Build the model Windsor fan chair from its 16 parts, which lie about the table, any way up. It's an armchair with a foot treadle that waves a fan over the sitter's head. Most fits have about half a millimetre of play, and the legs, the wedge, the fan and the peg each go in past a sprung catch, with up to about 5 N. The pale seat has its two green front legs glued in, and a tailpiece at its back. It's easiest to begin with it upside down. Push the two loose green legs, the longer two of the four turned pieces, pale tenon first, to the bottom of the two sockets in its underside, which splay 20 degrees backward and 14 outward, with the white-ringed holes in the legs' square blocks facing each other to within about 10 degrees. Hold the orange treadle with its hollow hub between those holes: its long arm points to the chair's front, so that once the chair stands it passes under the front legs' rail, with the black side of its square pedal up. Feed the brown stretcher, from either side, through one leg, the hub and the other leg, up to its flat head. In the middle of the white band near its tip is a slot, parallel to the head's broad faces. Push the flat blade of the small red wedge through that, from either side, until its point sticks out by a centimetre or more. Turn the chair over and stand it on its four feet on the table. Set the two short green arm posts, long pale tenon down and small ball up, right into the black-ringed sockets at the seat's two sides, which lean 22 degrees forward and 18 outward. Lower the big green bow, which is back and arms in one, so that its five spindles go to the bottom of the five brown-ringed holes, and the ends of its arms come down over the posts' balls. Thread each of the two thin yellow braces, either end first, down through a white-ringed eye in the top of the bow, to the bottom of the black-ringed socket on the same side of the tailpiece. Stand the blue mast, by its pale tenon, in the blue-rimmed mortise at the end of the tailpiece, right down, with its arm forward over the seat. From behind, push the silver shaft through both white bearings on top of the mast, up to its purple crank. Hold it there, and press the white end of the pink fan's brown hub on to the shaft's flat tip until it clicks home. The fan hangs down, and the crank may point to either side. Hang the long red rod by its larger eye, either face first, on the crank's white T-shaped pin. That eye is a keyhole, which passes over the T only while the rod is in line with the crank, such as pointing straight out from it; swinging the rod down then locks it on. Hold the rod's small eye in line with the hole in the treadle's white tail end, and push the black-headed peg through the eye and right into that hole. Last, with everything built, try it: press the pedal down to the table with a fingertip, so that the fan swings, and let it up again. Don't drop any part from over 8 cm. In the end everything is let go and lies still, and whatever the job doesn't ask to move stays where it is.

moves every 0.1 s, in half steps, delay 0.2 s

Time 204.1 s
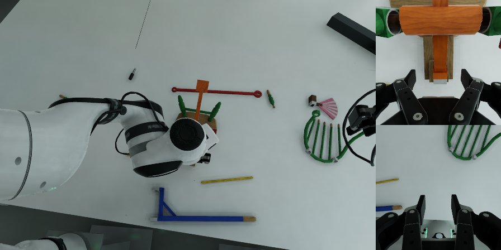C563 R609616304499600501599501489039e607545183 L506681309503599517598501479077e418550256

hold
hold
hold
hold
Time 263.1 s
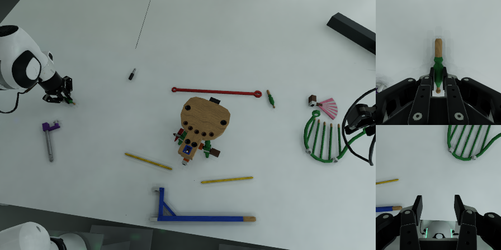C563 R609616304500600501599501489048e589545185 L378687378500600499550501587016e385559278

L587432436491486467490
L588442429492488465490
L584452432492488465490
L561472448496492474490
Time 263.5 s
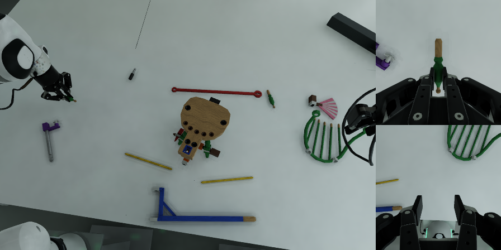C563 R609616304500600501599501489048e589545185 L384678373508600496544500590016e388555272

L559474452496490474490
L568472455495490470490
L579466451493488467490
L585460450492488465490
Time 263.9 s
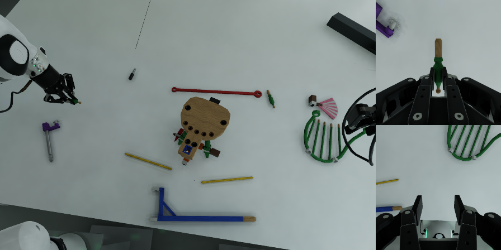C563 R609616304500600501599501489048e589545185 L396671365522597492536500593016e392551265

L588458452492486465490
L584460454494486464490
L585462458492486465490
L587462460492486465490
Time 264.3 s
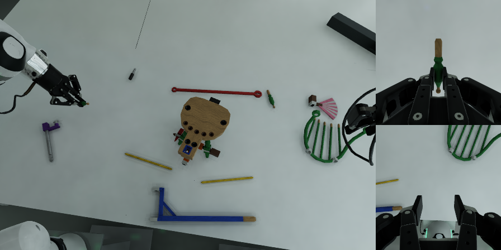C563 R609616304500600501599501489048e589545185 L408665359538592488529501596016e395550261

L585464464492486465490
L588464470492484465490
L591464471492482465490
L587468474493484467490
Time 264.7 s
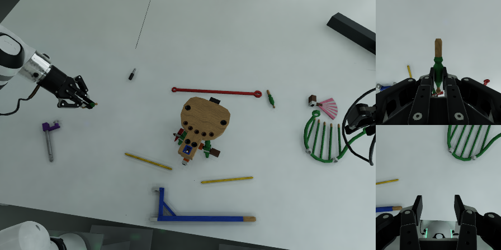C563 R609616304500600501599501489048e589545185 L420659353553583485522503597016e397548258

L590468478491482467490
L594466481489482467490
L589468484489480467490
L591468488487480468490
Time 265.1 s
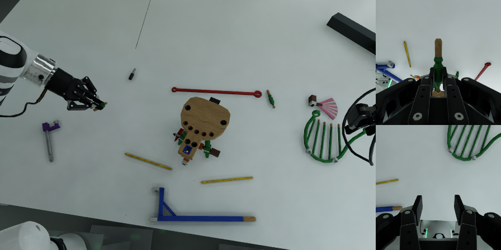C563 R609616304500600501599501489048e589545185 L432654350567573484516506598016e398548256

L594470491487480468490
L588472494487480470490
L591472498487480468490
L593472501486478466490
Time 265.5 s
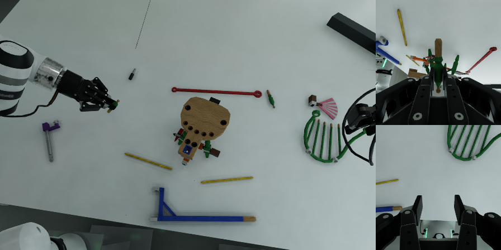C563 R609616304500600501599501489048e589545185 L443650348577562485511511599016e399548255

L588474504487480468490
L590476508485480468490
L591476514484480466490
L588480516485480468490
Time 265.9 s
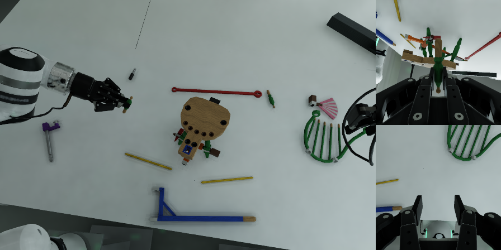C563 R609616304500600501599501489048e589545185 L458645347588547487505517598016e401548255

L591484522484478466490
L592486528482478464490
L588488531483478466490
L589492537483478466490
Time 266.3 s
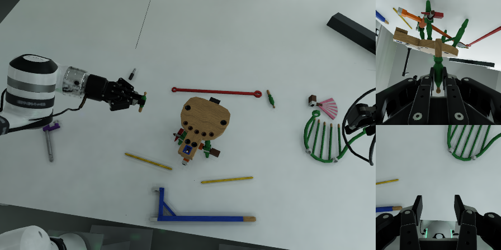C563 R609616304500600501599501489048e589545185 L471641347594532491501524597016e402548257

L589494541481478469490
L588496545481478469490
L587498551483478470490
L582498556485478472490
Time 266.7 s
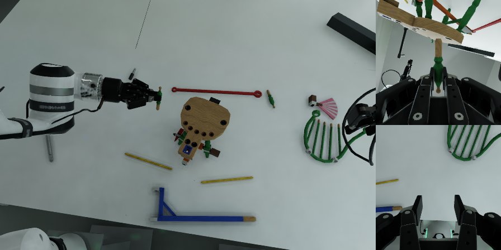C563 R609616304500600501599501489048e589545185 L483638348598518495499531595016e402549260

L572500557488480476490
L561502555491482479490
L540504548494484485490
L534510545496486488490
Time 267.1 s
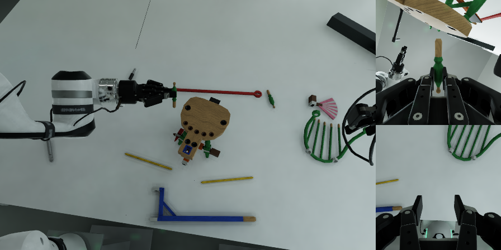C563 R609616304500600501599501489048e589545185 L496636351600504501497541591016e402552267

L527516540498486490490
L526518538498486490490
L526518536498486490490
L526518536501486492490
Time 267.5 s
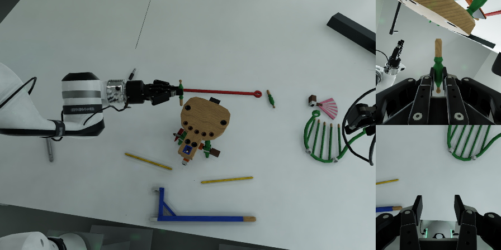C563 R609616304500600501599501489048e589545185 L501636353600499504497545589016e402554271

L520516535501486494490
L515518532501488496490
L510520527501488496490
L508520525503490495490
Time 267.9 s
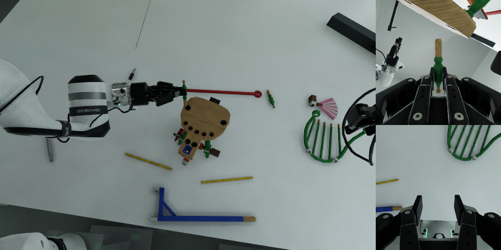C563 R609616304500600501599501489048e589545185 L503638354600497505497546589016e402555274

L506518527504490497490
L506514527504490497490
L506510527502490498490
L506508527504490497490
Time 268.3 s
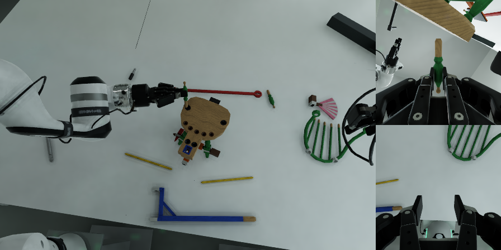C563 R609616304500600501599501489048e589545185 L504639354600496506497546589016e402556275

L506508527504490497490
L506508523502492498490
L503506518500494498490
L500502512
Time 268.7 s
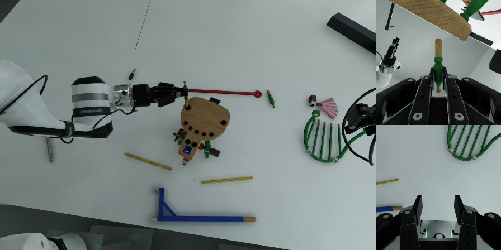C563 R609616304500600501599501489048e589545185 L504640355600496508495545589016e401556276

L497500507
L496498503
L496496499
L497498496
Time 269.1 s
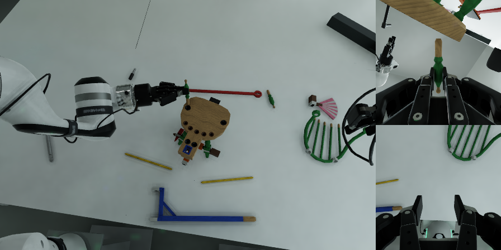C563 R609616304500600501599501489048e589545185 L505641357599495510494546589016e401558278

L499498496
L499498496
L499502494
L499504492
L498508490500498500490
L500514486
L500514486
L499516484498498500490
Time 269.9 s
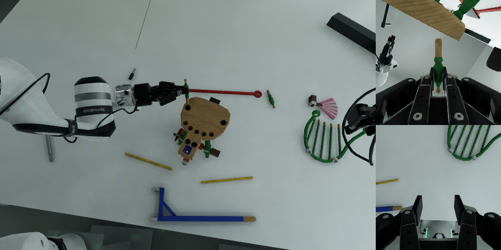C563 R609616304500600501599501489048e589545185 L505641358599494510493545589016e401558278

L497516484
L498516486
L498514486
L498512490
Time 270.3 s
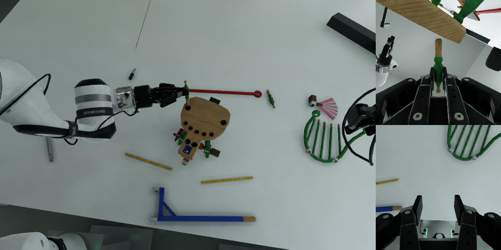C563 R609616304500600501599501489048e589545185 L505642357599494511493546589016e401558278

L498510490
L499508492
L499508492
L499508492
L499508492
L499504494
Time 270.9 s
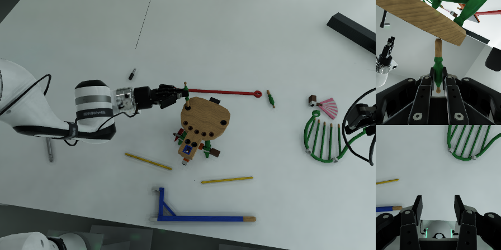C563 R609616304500600501599501489048e589545185 L505642356599495511492546589016e401558278

hold
hold
hold
L502500500
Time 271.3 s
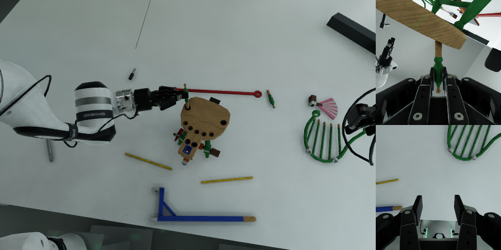C563 R609616304500600501599501489048e589545185 L505644355599495512492546588016e401558278

L502500498
L501504496
L501508496
L501512494
L503514493
L503518491
L502520489
L502520489
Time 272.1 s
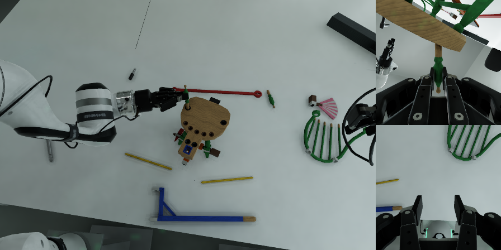C563 R609616304500600501599501489048e589545185 L505645354599495512492546589016e401558279

L502518489
L503518491
L503516491
L503516491
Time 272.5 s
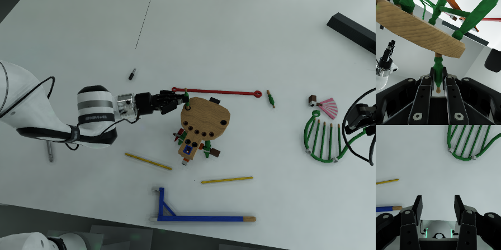C563 R609616304500600501599501489048e589545185 L505647353599495512492546588016e401559280

L503516491
L501516492
L503516491
L503516491
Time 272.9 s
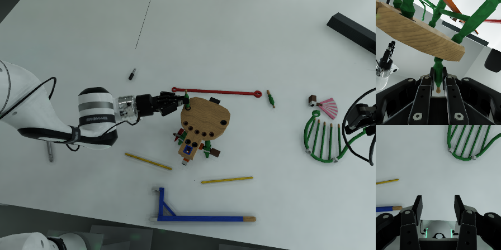C563 R609616304499600501599501489048e589545185 L505648353599494512492546588016e400559281

L503516491
L503516491
L503516491
L503516491
L503516491
L503516491
L503516491
L501508496
L500500498500500500490
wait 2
L500500498500500500514
L500500498500500500512
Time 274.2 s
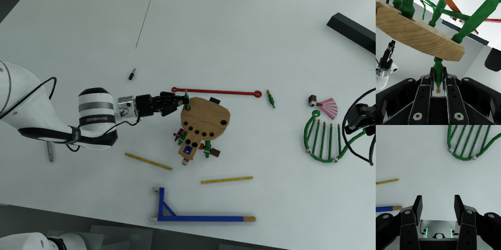C563 R609616304499600501599501489048e589545185 L505648353599494512492546588016e400560281

L500500498500500500512
hold
L496496503
L497494505
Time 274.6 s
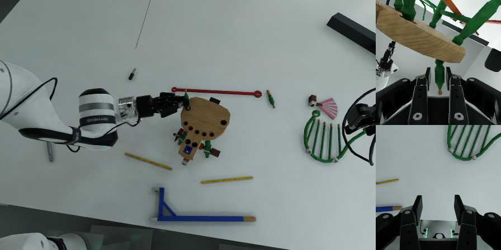C563 R609616304499600501599501489048e589545185 L506649352599494512492546588028e401560281

L496494503
L498494502
L498494502
L498494502
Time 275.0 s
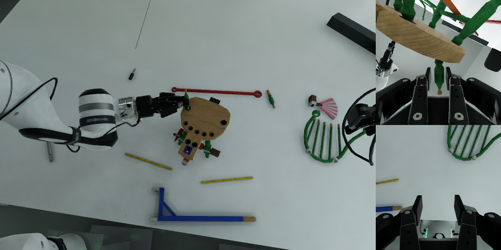C563 R609616304499600501599501489048e589545185 L505649352599494512492546588028e401560281

L498496502
L498496502
L498496502
L498496502
L498496502
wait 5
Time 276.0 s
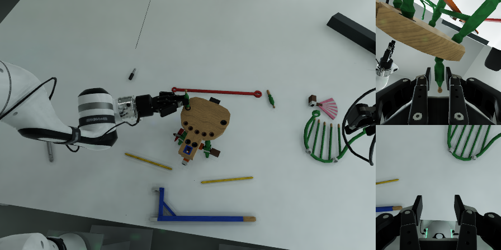C563 R609616304499600501599501489048e589545185 L505648352599493513492545589028e401559280

hold
R498510512500498500500 L495502497
R496520525500496500500 L491502495
R491538548500492500500 L481502495
R489552571502488500500 L470504491
R486558579502484500500 L466504487
R485564585502484498495 L458506480500504502500
R485564587502482498495 L454506475503506504500
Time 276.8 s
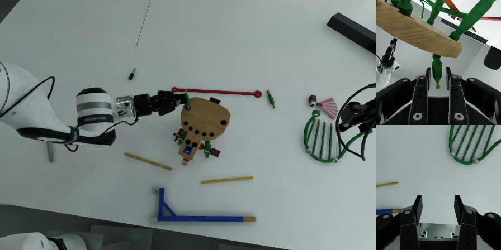C563 R609619307499600500600501490048e590544189 L504648354599493514491545589028e400559280

R486562589502482498495 L449504472505510505500
R492544566501484496500 L461504474503510506500
R494544566501484496500 L461502472509512509500
R495544570503484493500 L463500469512516512500
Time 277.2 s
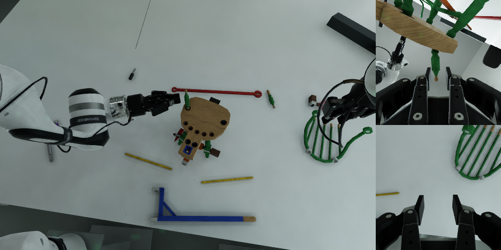C563 R606629318497600500600503496043e594543200 L498648354599492514491545589028e399559279

R494552580505482493500 L460496468518518513500
R498540563503484491500 L467496473514516512500
R498546567503484491500 L467496473518516513500
R499548571502484489500 L469496472521520515500
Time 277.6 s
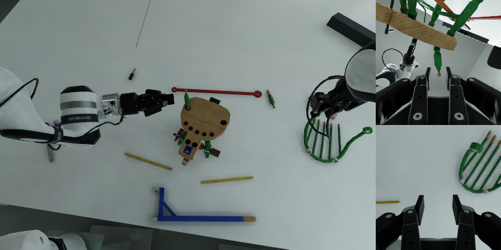C563 R604636327495600500600505501043e596543210 L493647353599495509493540591028e398557277

R497554582504482489500 L465494471525522516500
R498542565503486491500 L472496478522518513500
R497548569503488491500 L471494482524518512505
R498548575503490491500 L471496480527520514505
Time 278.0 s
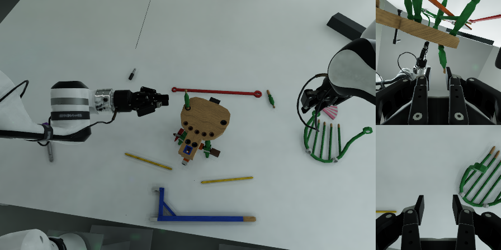C563 R603644337496600499600504506043e599545221 L488645350600501502498531595028e398555273

R495554584505490491500 L466494479529524516500
R495542568505492491500 L471496484522520511500
R493546572505494491500 L469496485522520513500
R494548576505496491500 L469496483524520512500
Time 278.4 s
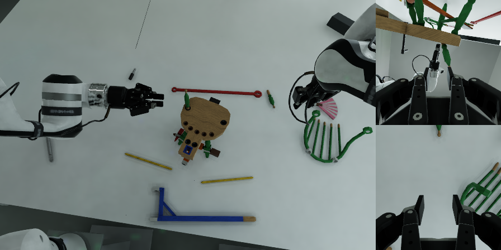C563 R602650344496600499600505509043e601548230 L485644349600507496503522597033e398554271

R491552584505496491500 L465496481528524514500
R493542570505496491500 L471498484522518511500
R492546574505496491500 L468496487524520512500
R490548579505498491500 L465498483525522514500
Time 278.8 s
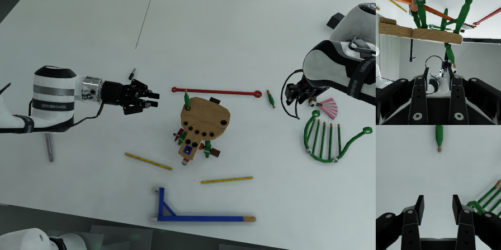C563 R601658354495600499599505510043e603553240 L480642348598514488510511599033e398552268

R489552587505498491500 L461496482529524516500
R491540572505498491500 L468496487522520513500
R492548574505498491500 L463494486524520512500
R494552576505498491500 L461496482527524514500
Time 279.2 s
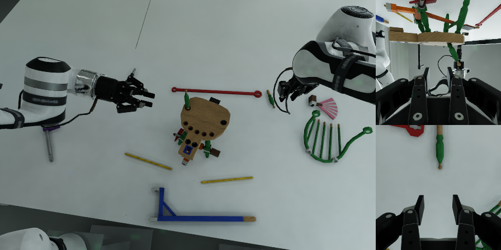C563 R599666362495600499599505510043e605559250 L476640346596521482518502598033e398551266

R495550574507498491500 L459496482528524514500
R496556565507496491500 L450492482533528517505
R499560557506496489500 L442490481536532521505
R501550542506498489500 L436486480540536522505
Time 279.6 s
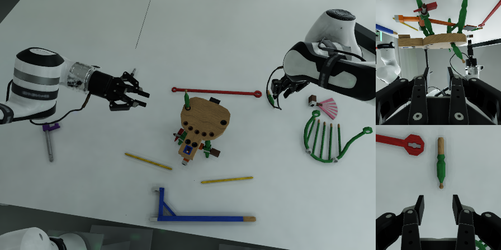C563 R598672369495600498599505510043e606565257 L473638345593528478525494597033e399550263

R501538532506498489500 L434484480540536524500
R502518524507498491500 L432482480542538524500
R503502518507496491500 L432484480542538524500
R504494515507496491500 L430484481541538526500
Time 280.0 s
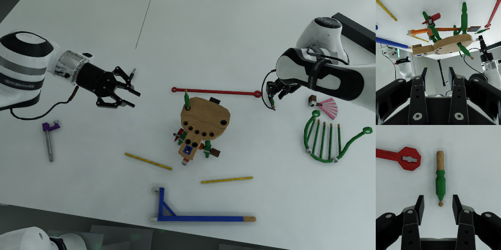C563 R597682374495600498599505510043e606571263 L464635343585543470542479588038e400549259

R503492516507496491500 L428486481541538526500
R502492514507496491500 L428484481539540526500
R504494512507496491500 L426484481539540526500
R502496510505498491500 L424482482539540526500
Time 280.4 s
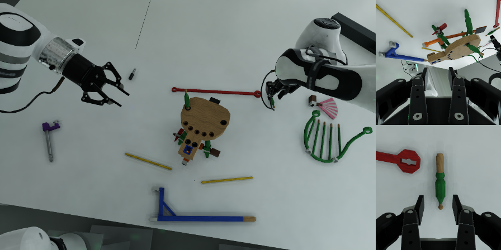C563 R598682375496600498599504510043e606572264 L456632341574559467558469575038e402547252

R501496504503500493500 L424482482539540526500
L422482482537540527500
L422482482537540529500
R504498497 L420480482535540529500
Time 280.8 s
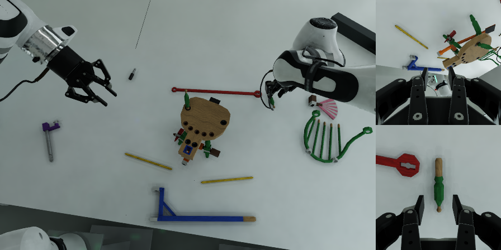C563 R598682376499600500599501511043e605572264 L448629339562572468572465559038e404546247

R504498497 L420480482535540529500
R502498498 L418478483535540531500
L418480481533540531500
R500498498 L416480481534540533500
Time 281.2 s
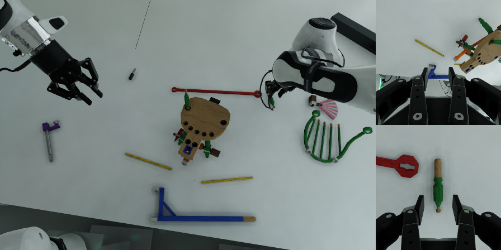C563 R598682376500600501599500511043e605572264 L438624336544586473587467537038e408545238

R500498498 L416482481534538535500
R500498498 L416486481534538535500
R500498498 L422490482532534533500
R500498498 L434496482525528528500
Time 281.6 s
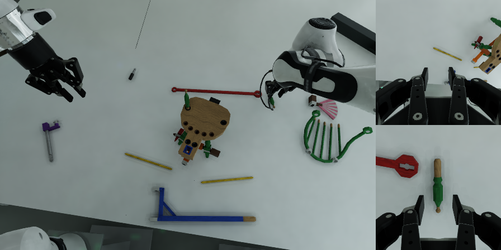C563 R598682376500600501599500511043e605572264 L429619335529594480595475519038e411546230

R500498498 L443500485520526525500
R500498498 L447502488518524522500
L452504491515522520500
L456506493513518518500
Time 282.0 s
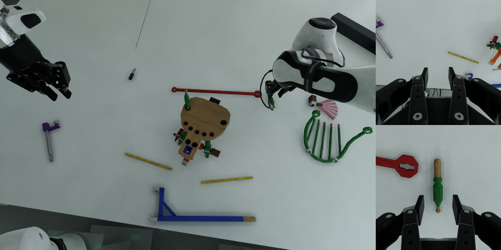C563 R598682376500600501599500511043e605572264 L420616333513599490599487504038e414548220

L461506494511516517500
L467508495508514513500
L467506495508514513500
L467506495508516515500
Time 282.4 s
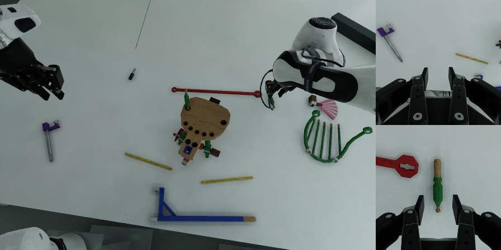C563 R598682376500600501599500511043e605572264 L416615332508600495600492498038e416549216

L465504495510516515500
L471506495508514513500
L475508496506512511500
L479510495504510510500
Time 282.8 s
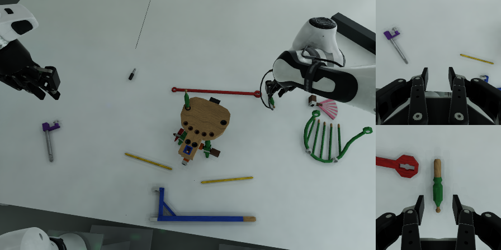C563 R598682376500600501599500511043e605572264 L414614331504600498600496495038e416549214

L482510499503508508500
L482512499503508508500
L482510501503508508500
L486510498501508506500
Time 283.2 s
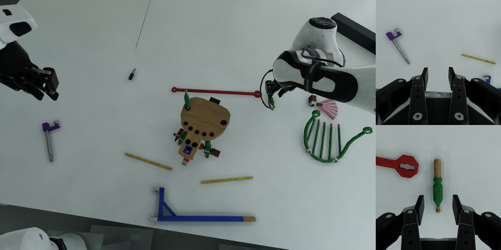C563 R598682376500600501599500511043e605572264 L413614331503600499600497494038e417550213

L491506497501506504500
L496502499
hold
hold
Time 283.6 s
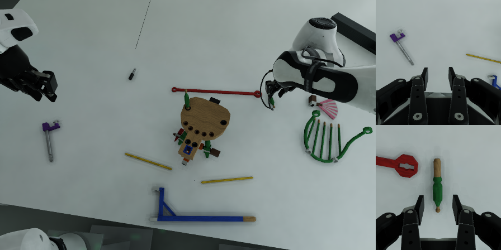C563 R598682376500600501599500511043e605572264 L411615331500600500599500490038e416550212

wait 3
R500504498
R500510500
R500520500
R501528504
R499528506
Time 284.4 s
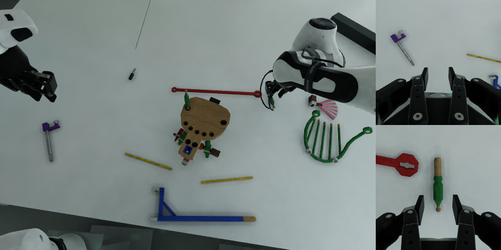C563 R598682376500600501599500511043e605572264 L411615331499600500599501489038e416550212

R500530510
R501532516
R501534518
R501532520
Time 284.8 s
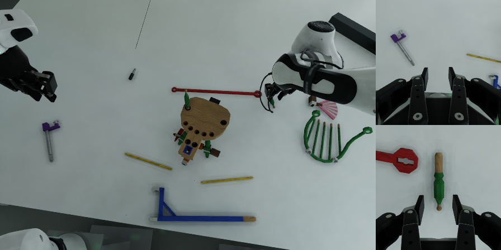C563 R598684374500600499599500511043e605572264 L411615331499600500599501489038e416550212

R501534522
R501534522
R501532522
R503530522
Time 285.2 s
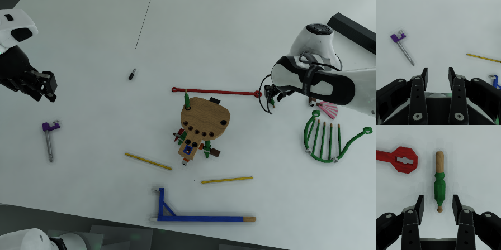C563 R598686374500600499599501511043e605572264 L411615331499600500599501489038e416550212

R503526522
R503522522
R503520522
R503520522
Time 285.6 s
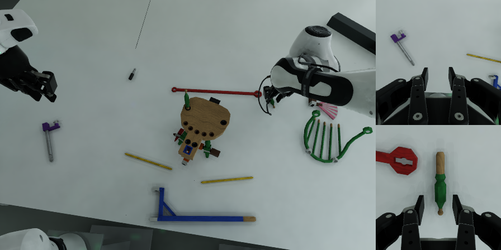C563 R597687374499600499599501511043e605573265 L411615331499600500599501489038e416550212

R503518520
R504514515
R504506514
R504500512
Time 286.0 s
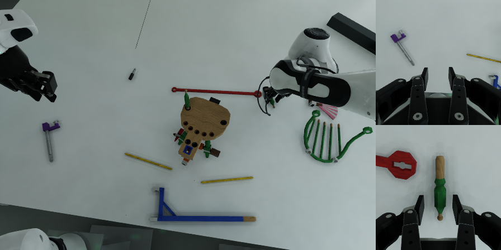C563 R598689375499600500599500511043e605574265 L411615331499600500599501489038e416550212

R502496510
R499496504
hold
R497498496
